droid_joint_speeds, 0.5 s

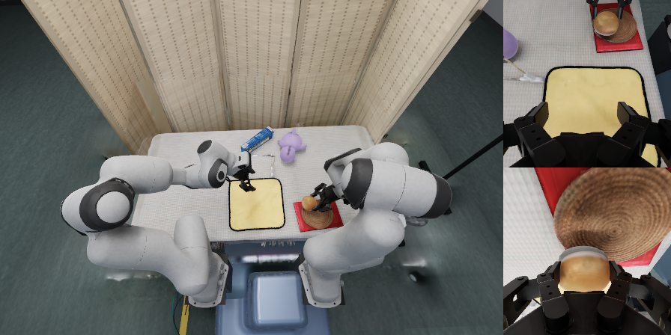R joints 3 -2 -21 -164 51 138 -19, 295 -254 64, -2 56 -83, -100 -2 1, 59. L joints 101 37 -111 -163 4 157 27, 356 44 181, 1 -55 -84, -100 -3 0, 85. Camera -172 40 1135, 53 1 -85, 0 -100 -1

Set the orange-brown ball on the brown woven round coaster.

[-0.12, 0.07, -0.10, 0.01, -0.10, -0.03, -0.14, 0.77, 0.08, 0.04, -0.04, -0.01, 0.03, -0.06, 0.01, 0.01]
